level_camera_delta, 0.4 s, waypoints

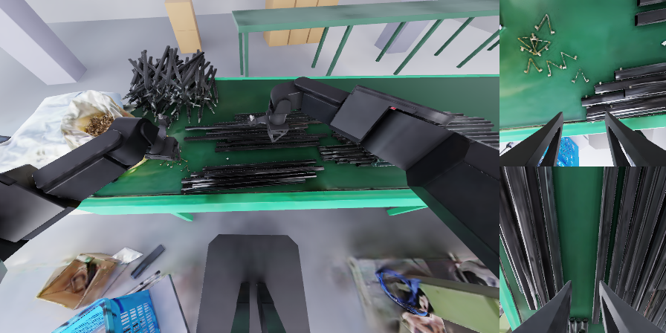R 98 433 398, 0 100 0, -9 0 100, 31. L -281 420 286, 1 98 18, 100 0 -8, 47. Base. Camera 554, 0 86 51, 100 0 0

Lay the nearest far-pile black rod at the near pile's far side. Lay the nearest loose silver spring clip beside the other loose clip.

R500500500500500500501 L500500500500500500501 B513500500
